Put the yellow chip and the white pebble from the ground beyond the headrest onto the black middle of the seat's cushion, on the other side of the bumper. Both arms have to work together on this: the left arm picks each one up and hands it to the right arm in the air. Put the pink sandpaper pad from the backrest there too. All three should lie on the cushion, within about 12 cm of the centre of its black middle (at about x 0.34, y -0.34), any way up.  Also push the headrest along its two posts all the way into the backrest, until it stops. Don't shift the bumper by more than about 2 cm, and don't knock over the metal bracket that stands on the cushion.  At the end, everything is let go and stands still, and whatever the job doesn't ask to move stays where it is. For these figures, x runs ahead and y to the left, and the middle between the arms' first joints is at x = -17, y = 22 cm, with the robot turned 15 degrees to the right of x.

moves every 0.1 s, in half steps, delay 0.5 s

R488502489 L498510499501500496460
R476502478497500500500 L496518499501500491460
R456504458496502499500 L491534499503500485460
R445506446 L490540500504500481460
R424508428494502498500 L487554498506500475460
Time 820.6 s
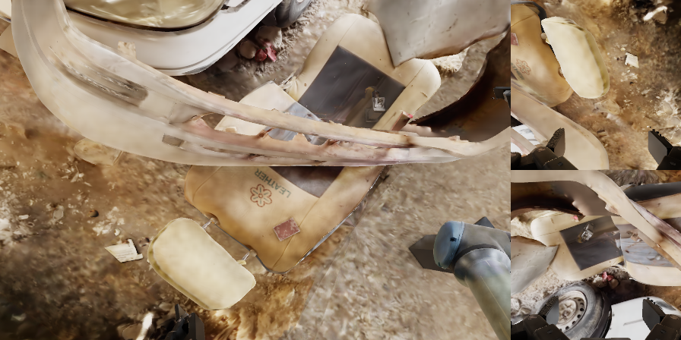C579 R623663322474588540417500444088 L461659216472586542417500445087

R414512418493502500500 L485562497507500470460
R400512406491504499500 L482576494509500464466
R398512402491504499500 L481582496509500460481
R395514400491504499500 L478590496510500455493
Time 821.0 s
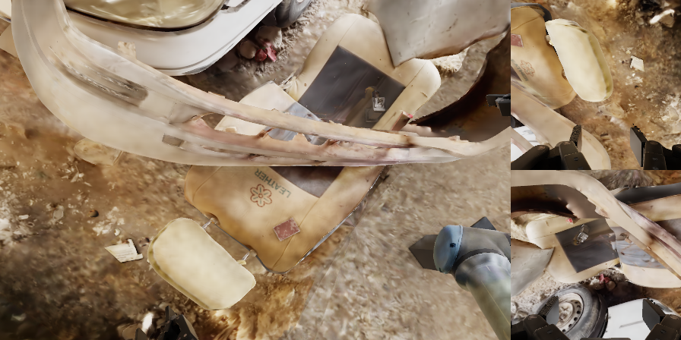C579 R616664316474589538416500445088 L459664215479588544417508445047

R395514402490504500500 L476592495508500454500
R394520404491504499500 L476596495508500454500
R394526404491504499500 L476594495510500455500
R394536408491504499490 L476594495511500454500
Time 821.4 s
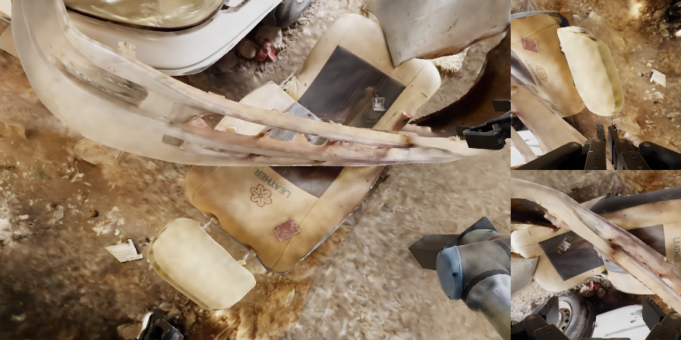C579 R599666299476591534415498447088 L456677215499588548421528446001

R392542410492504501490 L475592494511500454500
R395554417493502500491 L481592496510500455500
R397564421493502500500 L484588501508500459500
R403580430491502499500 L496578512506500467500
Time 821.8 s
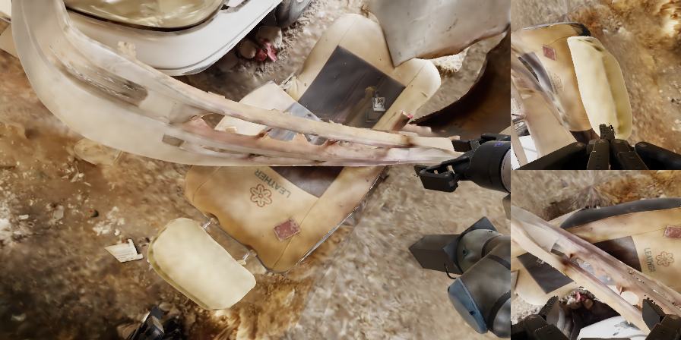C579 R580670282478593529414495449088 L452694214524582553433553448000

R404590435493504500500 L506568522505500476500
R411600443494502498500 L519548528504498488500
R410602447496502499500 L525536530
R417610455494502498500 L522522524
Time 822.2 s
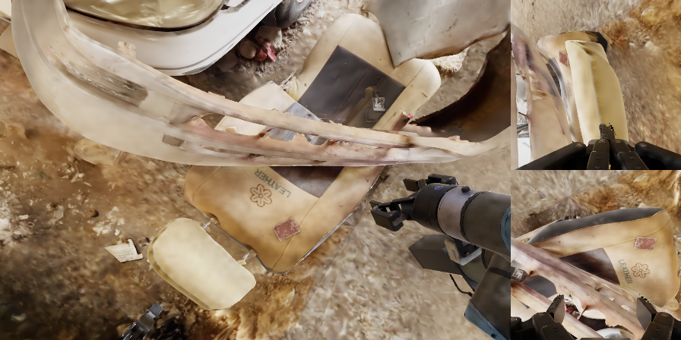C579 R561680266478594525413493451078 L448711213545568558451573452000

R419616461 L518516520
R436620479496502499500 L509508509
R447620491 L504504505
R466606505
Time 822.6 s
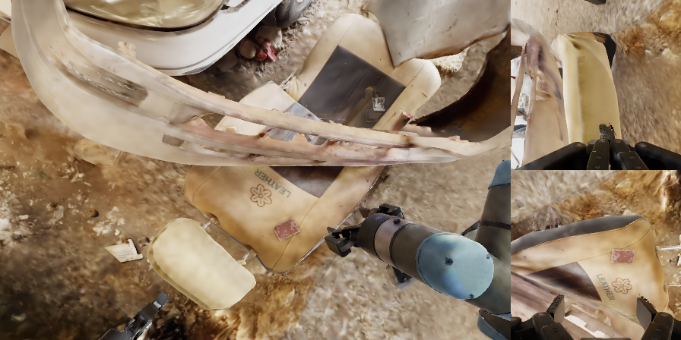C579 R544697255479596521412491453078 L451721218552562560460579454000

R475592511
R486564512
R490548510
R495524504
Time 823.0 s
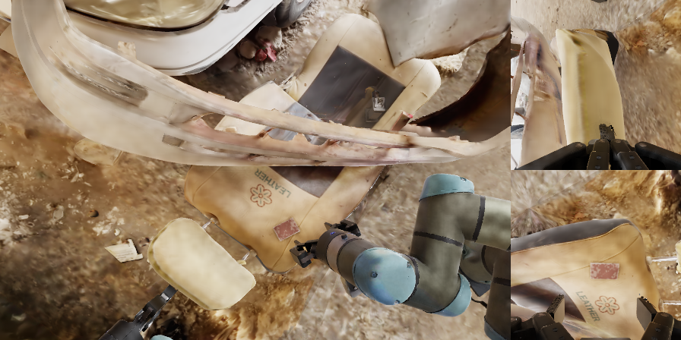C579 R531718250480596519412490454078 L453723220552562560460579453000

R498512503
hold
hold
hold
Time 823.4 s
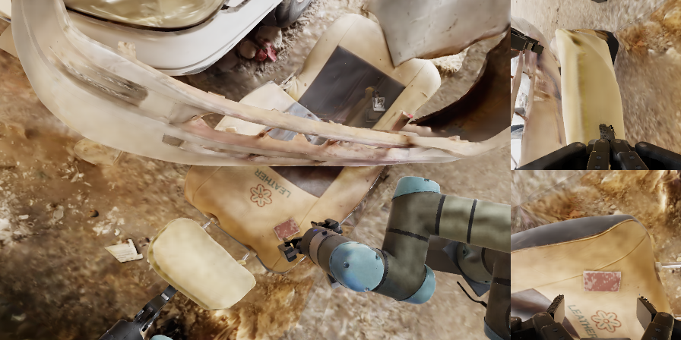C579 R528732252480596519412490454078 L453723220552561560460579453000

R497504500497500498500 L505502504
R496508502494500495500 L509506509
R495510504491500496500 L513510512
R495508504492500497500 L512512514
R495508504492500497500 L513512512
R496508502494500495500 L513512512
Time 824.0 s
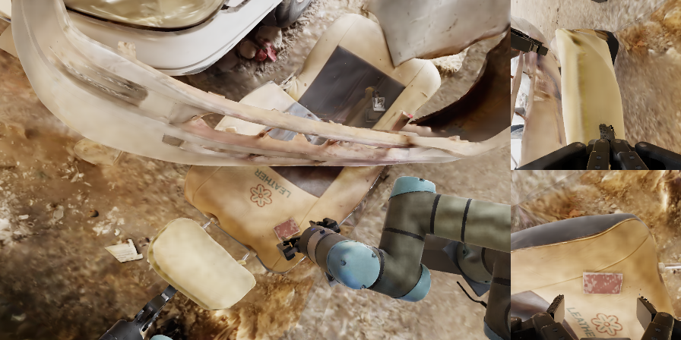C579 R528733252480596518412490454078 L453723220552561560460579454000

R496510505492498494500 L513512512
R496510502492498494500 L515512513
R495510504491500496500 L515512513
R496508502492500497500 L513512512
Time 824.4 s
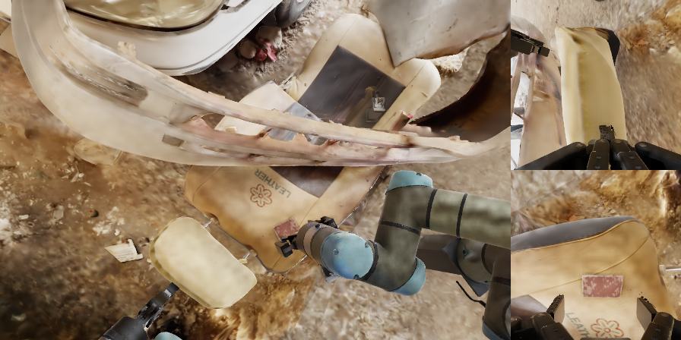C579 R527735253482598513411490455078 L455725222551561560460579454000

R495508504492500497500 L513512512
R495508504492500494500 L513510512
R495510504492500494500 L512510511
R495510504492500494500 L510508510
